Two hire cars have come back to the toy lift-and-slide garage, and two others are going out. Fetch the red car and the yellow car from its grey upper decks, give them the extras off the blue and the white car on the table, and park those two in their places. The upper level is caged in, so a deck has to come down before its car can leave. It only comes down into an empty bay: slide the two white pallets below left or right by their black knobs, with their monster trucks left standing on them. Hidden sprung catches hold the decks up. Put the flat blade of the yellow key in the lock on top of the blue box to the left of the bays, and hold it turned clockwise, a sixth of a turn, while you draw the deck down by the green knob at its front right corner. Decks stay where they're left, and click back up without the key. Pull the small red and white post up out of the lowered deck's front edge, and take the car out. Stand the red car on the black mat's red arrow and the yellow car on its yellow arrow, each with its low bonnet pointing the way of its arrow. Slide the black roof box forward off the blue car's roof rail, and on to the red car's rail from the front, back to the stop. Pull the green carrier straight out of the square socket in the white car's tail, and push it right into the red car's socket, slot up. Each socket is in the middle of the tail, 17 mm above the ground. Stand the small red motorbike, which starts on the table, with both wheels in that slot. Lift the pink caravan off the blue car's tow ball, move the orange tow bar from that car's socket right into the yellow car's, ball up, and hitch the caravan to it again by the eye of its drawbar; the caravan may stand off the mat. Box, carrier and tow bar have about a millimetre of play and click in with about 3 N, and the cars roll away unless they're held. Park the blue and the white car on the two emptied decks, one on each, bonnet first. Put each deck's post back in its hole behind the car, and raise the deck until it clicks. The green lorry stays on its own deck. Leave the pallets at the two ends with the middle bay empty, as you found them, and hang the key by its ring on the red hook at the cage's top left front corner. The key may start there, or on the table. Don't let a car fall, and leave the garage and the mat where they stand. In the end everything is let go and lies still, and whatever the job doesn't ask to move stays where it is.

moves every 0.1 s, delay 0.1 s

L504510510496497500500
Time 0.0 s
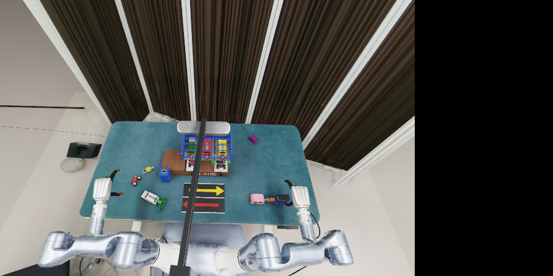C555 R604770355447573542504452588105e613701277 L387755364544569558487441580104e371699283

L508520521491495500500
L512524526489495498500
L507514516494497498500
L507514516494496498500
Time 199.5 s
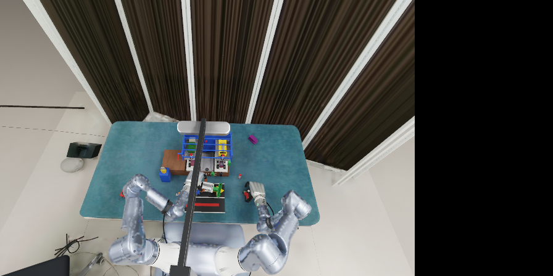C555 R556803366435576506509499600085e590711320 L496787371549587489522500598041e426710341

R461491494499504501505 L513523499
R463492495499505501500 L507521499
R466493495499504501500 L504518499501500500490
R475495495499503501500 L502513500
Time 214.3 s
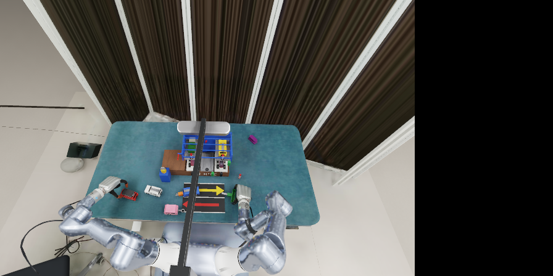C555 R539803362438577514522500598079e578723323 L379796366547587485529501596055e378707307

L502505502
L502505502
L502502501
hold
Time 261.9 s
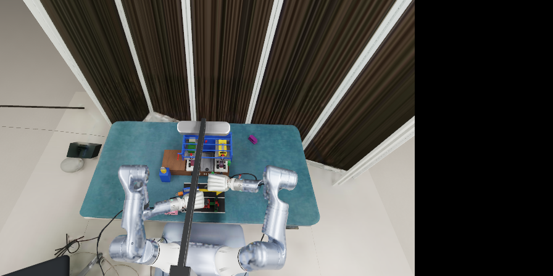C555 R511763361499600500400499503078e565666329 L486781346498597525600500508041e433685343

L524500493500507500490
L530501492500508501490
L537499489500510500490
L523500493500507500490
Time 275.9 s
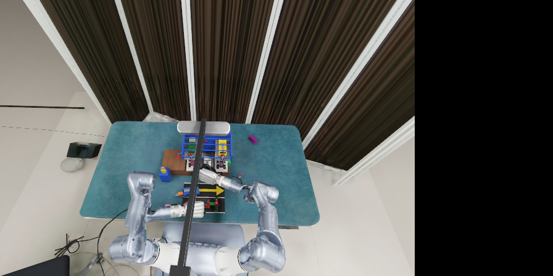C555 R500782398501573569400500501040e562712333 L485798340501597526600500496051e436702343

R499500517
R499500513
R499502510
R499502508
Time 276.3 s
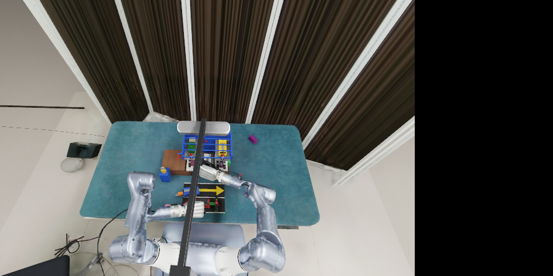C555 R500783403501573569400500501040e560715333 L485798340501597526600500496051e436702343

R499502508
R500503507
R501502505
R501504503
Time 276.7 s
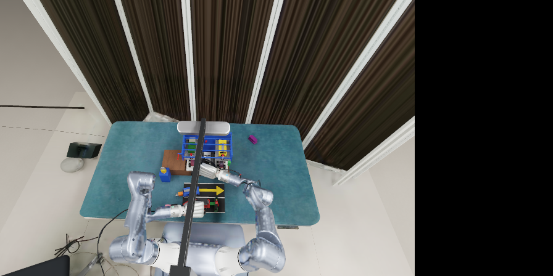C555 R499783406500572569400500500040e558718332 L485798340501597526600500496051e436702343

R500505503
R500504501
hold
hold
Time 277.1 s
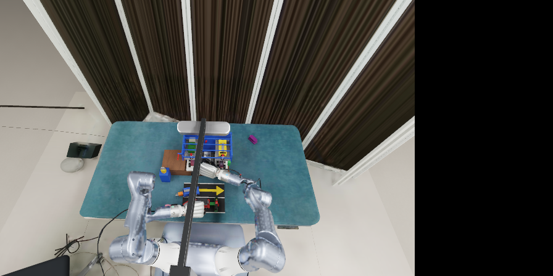C555 R500784408501572569400500501040e557721331 L485798340501597526600500496051e436702343

hold
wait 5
R500501500499499500520
R500501500499500500520
R499501499501500500509
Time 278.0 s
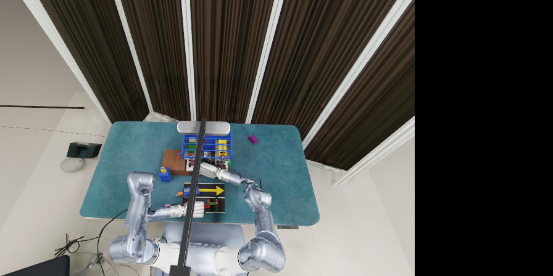C555 R500785407500573568400500500045e557721331 L485798340501597526600500496051e436702343

hold
R500497502
R500497502
R500497502
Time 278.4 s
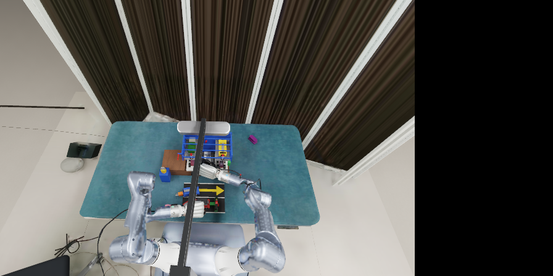C555 R499786407500573568400500500049e558721331 L485798340501597526600500496051e436702343

R500493491
R500490480
R501488473
R503487472
R513489474499503502500
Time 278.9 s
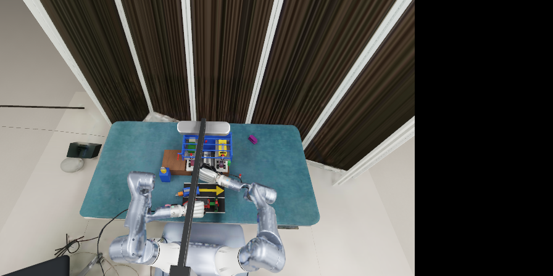C555 R500783398501572570400501500049e562714333 L485798340501597526600500496051e436702343

R523490478500504503500
R525493484500504503500
R529496491500505502477
R534498495501506502477
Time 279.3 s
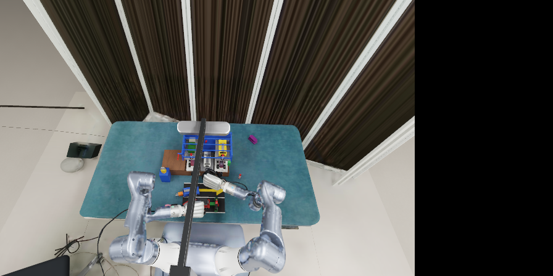C555 R507781389501572569400498504046e570710332 L485798340501597526600500496051e436702343

R538499496502507503491
R537500496501507503500
R537502496501507502500
R537502497501507501500
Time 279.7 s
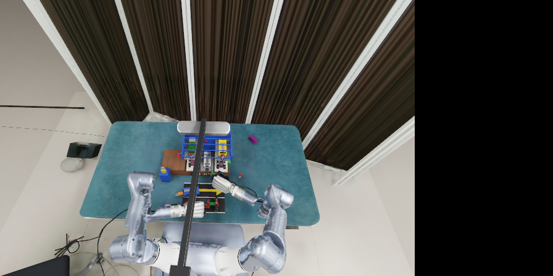C555 R521782386505572569401494513030e577712328 L485798340501597526600500496051e436702343

R536507499501508500500
R536510502501509499500
R532511503501509498500
R520506502501506499500
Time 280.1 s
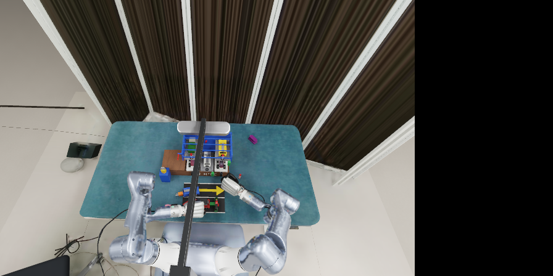C555 R535785384513572569403495523030e583715324 L485798340501597526600500496051e436702343

R515506504500505499500
R515508505500505498500
R515509506501505497500
R512507505501504498500
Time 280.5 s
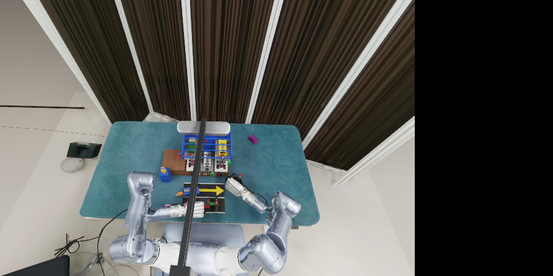C555 R542789385519572567405497530030e584717322 L485798340501597526600500496051e436702343

R509505504500503499500
R508503504500503499500
R508503504501503499500
R508503504501503498500
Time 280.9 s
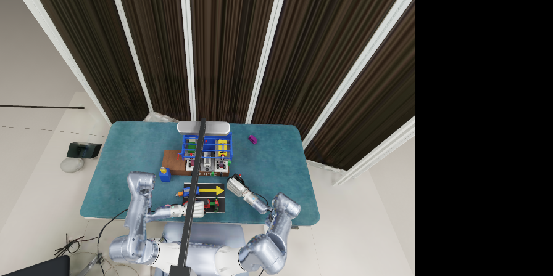C555 R545791385522571566406498534030e584719321 L485798340501597526600500496051e436702343

R507503504500503498500
R506502504
R504501502e504502496
R503500502e504502496
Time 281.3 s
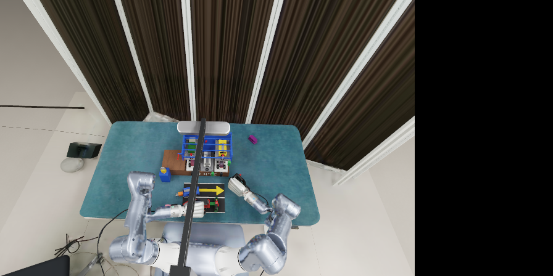C555 R547793386525571565407500536030e585720320 L485798340501597526600500496051e436702343

R502498502
R502497503
R502498503
R502498503
R502498503
R502498502
R502498502
R502498502
R502498502
R502498502
R501498502
R501498502
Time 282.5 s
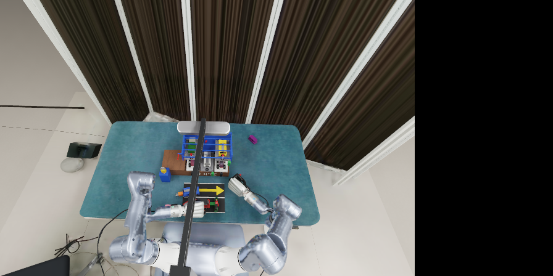C555 R547793386525571565407500536030e585720319 L485798340501597526600500496052e436702343

hold
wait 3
R502507507
R504513512
R502511509
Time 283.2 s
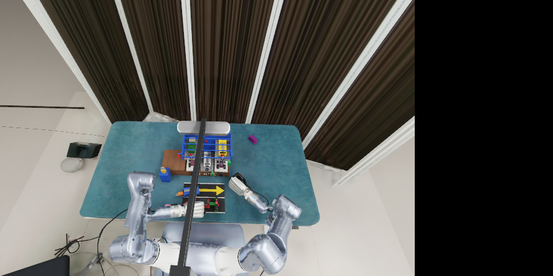C555 R548794388526571565407499537030e585722319 L485798340501597526600500496052e436702343

R501510506
R502510506
R502510506
R501508505
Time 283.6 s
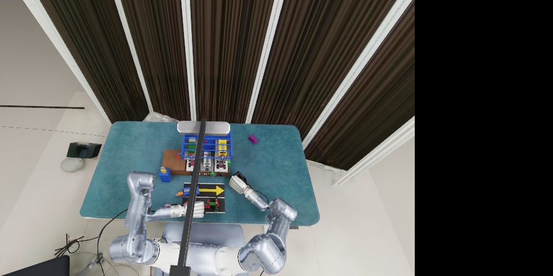C555 R550798392526571566407500537030e582726318 L485798340501597526600500496052e436702343

R500506503
R501506502
R501507503
R500506503
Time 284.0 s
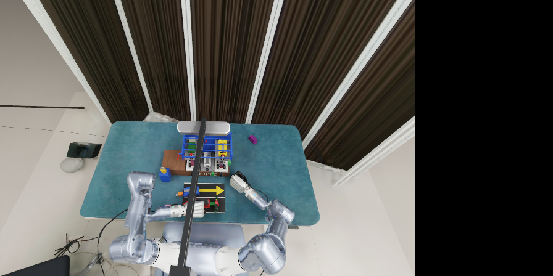C555 R550800394526571566407500537030e580729317 L485798340501597526600500496052e436702343

R500505502
R500504500
R499503499
R499503499
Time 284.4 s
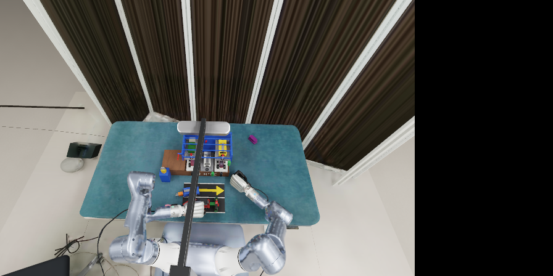C555 R551801395526571566407500537030e579731316 L485798340501597526600500496052e436702343

R499502499
R499502499
R499502498
R499502498
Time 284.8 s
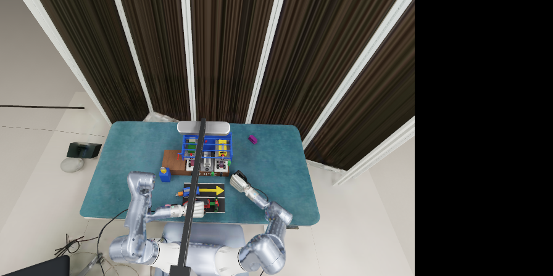C555 R551801395526571566407500537030e579732315 L485798340501597526600500496052e436702343

R499501498
R499501499
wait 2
R499501499500500500495
R499501499500500500495
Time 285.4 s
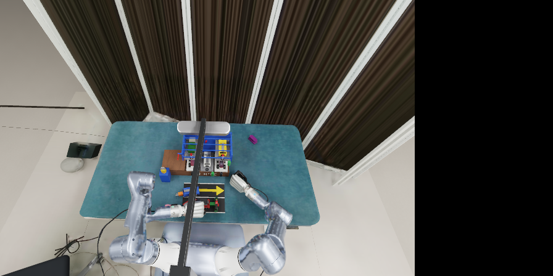C555 R551801395526571566407500537029e579732315 L485798340501597526600500496052e436702343

R499501499500500500489
R499501499500500500489
R499501499500500500492
R499501499500500500494
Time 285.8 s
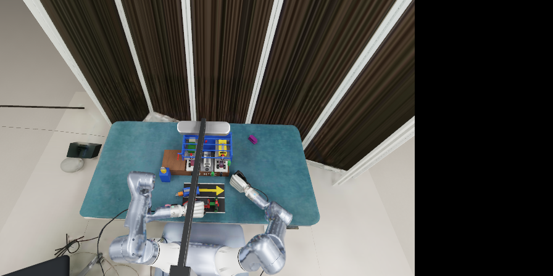C555 R551801395526571566407500537013e579732315 L485798340501597526600500496052e436702343

R499501499500500500495
R500501499500500500495
R500501499500500500495
R500501500500500500505
hold
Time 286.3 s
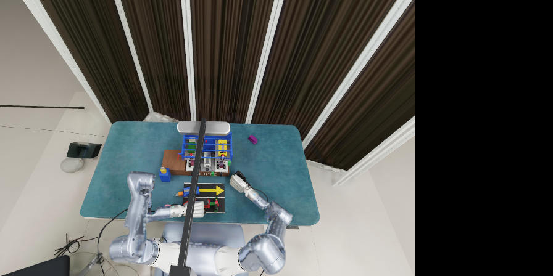C555 R551801395526570566407500537011e579732315 L485798340501597526600500496052e436702343

hold
hold
R495487496
R491473493
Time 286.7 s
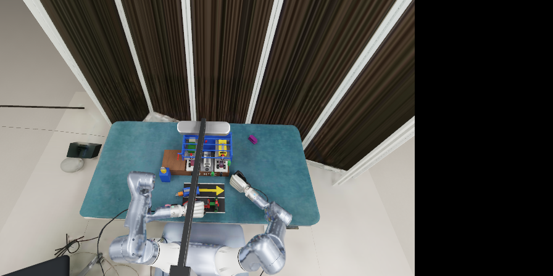C555 R550801394527570566407501537011e579730316 L485798340501597526600500496052e436702343

R480464486499498502500
R472463479499497501500
R463465477499495502500
R461465479499495502500
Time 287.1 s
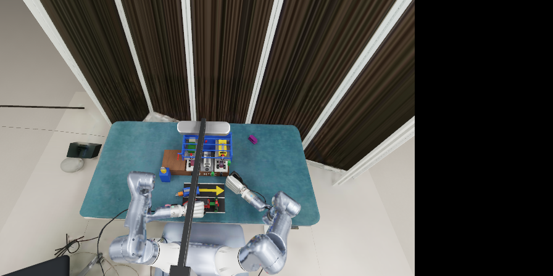C555 R541789388525570567406501533011e584716322 L485798340501597526600500496052e436702343

R459466489500494501500
R456467498499492501500
R461475508500492500500
R466482514501492500500
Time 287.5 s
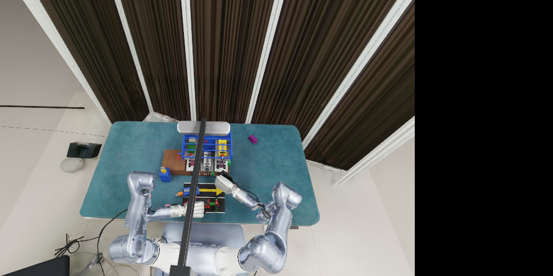C555 R524776384517571568403500524011e581706328 L485798340501597526600500496052e436702343

R470487516501493500500
R470494518502492500500
R469503519501492500500
R471507517501493499500
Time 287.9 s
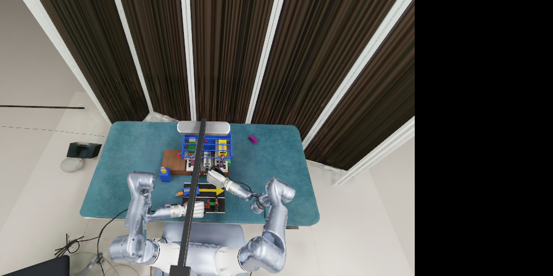C555 R512773391509572569401499514011e574703332 L485798340501597526600500496052e436702343

R475508514502494499500
R480509512502495499500
R485508510501496500500
R490504507
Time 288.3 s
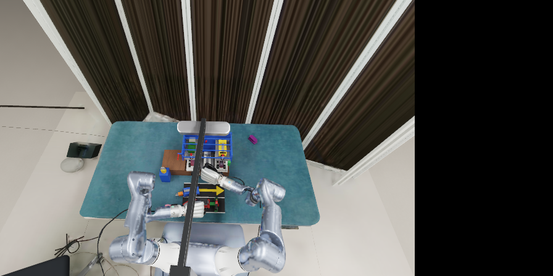C555 R503777396504572570400500506011e567707333 L485798340501597526600500496052e436702343

R493504506502498499500
R494505506
R496505506
R496504505
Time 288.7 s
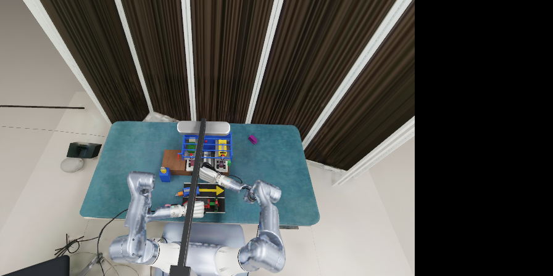C555 R501780399503571571400500505011e564711333 L485798340501597526600500496052e436702343

R497503504500499500500
R498504503
R498504504
R498504502
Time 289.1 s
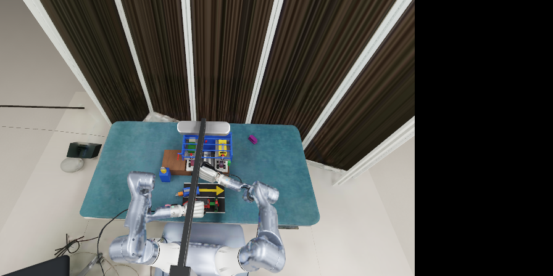C555 R500782401503571570400500504011e563713333 L485798340501597526600500496052e436702343

hold
hold
hold
hold
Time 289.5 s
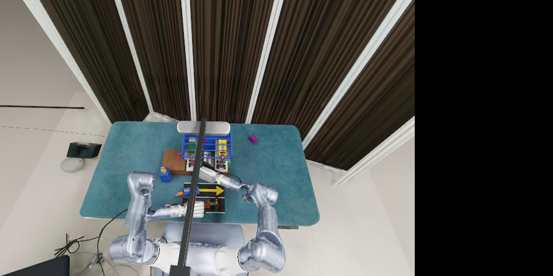C555 R500783401503571570400500504011e562715333 L485798340501597526600500496052e436702343

hold
R501500501
R501500502
R501502501
R500504500
R500505500
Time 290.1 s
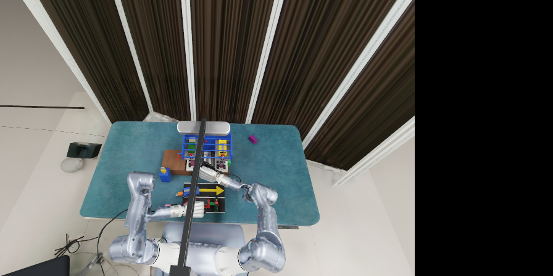C555 R500783402503571571400500504011e562715332 L485798340501597526600500496052e436702343

R500505500
R500507500
R501509500
R501508500
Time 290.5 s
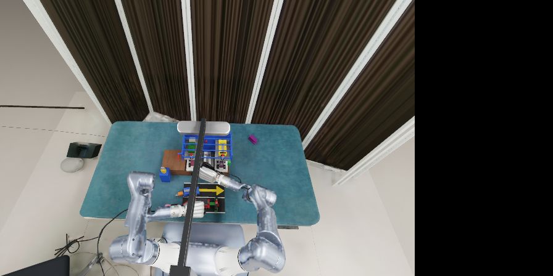C555 R500784402501570571400498503011e561718332 L485798340501597526600500496052e436702343

R502508499
R502508499
R502508499
R502508499
R502508499
R502508499
R502508499
R502508499
R502508499
R502508499
R502508499
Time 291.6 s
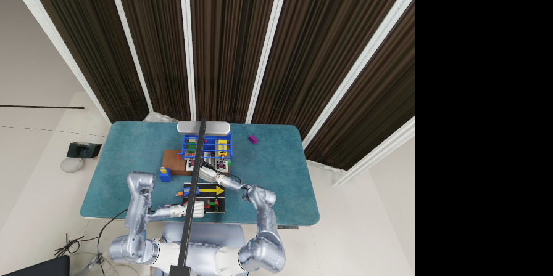C555 R500784402501570572400498503011e561718331 L485798340501597526600500496052e436702343

R502508498
R500501499499500499500
R499494499500500500500
R500491498500500500500
R501492496499500499500
R501497498
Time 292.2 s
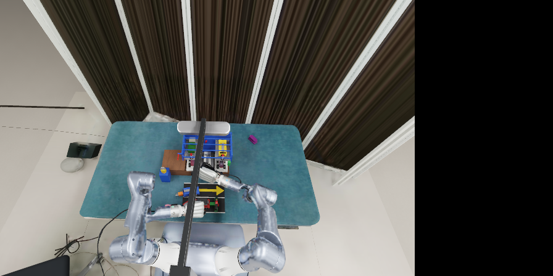C555 R500783401501570571400499503011e562716332 L485798340501597526600500496052e436702343

R500500501
R500503501
R500505501
R501506500
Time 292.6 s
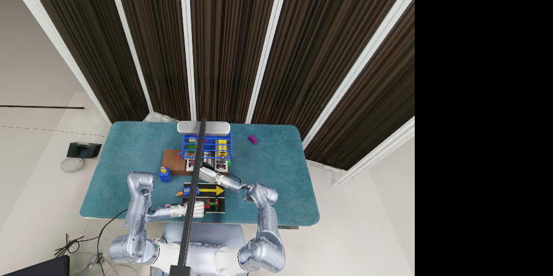C555 R500783400502571571400500503011e562715332 L485798340501597526600500496052e436702343

R500506500
R500507500
R500509499
R501508497
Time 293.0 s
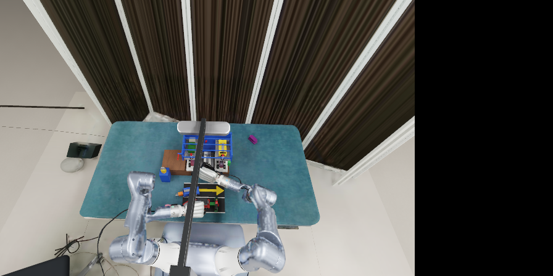C555 R500784401502570571400499503011e561717332 L485798340501597526600500496052e436702343

R500506497
R500505497
R500505497
R500505497
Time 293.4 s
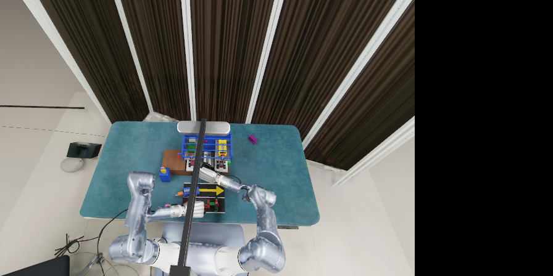C555 R500785401502570572400499504011e561718331 L485798340501597526600500496052e436702343

R500505497
R500504497
R500504497
R500504497
R500504497
R500504497
R500504497
R500504497
R500504497
R500504497
R500504497
R500504497499500499521
R500504497499500499521
R500502498500500500510
R501497503
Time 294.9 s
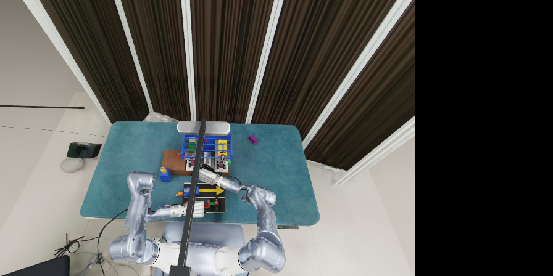C555 R500787400502571570400500503020e561718331 L485798340501597526600500496052e436702343

R500497503
R500496503
R500496502
R500489493500500500511
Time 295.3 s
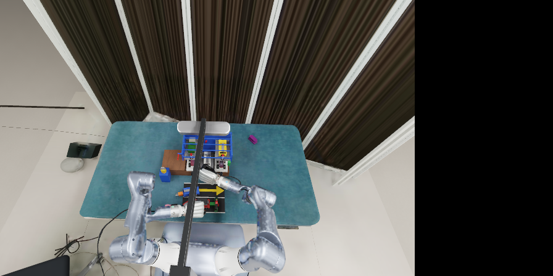C555 R500787400502571570400500503021e562718331 L485798340501597526600500496052e436702343

R500481484501500500511
R505482482498506502507
R510489481495512502500
R514499483492515502500
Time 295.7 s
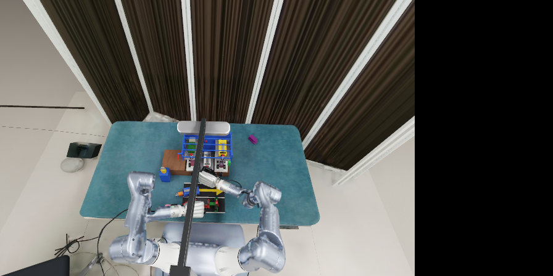C555 R501782393506571570400501508029e566712333 L485798340501597526600500496052e436702343

R515505486491516503500
R510504493494511502500
R506506501497506501500
R507508507499504500500
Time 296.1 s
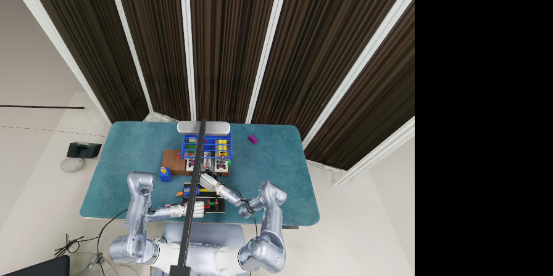C555 R505784387515578561403500524029e570711332 L485798340501597526600500496052e436702343

R507510508499504500500
R505507506499504500500
R504505506
R502504507
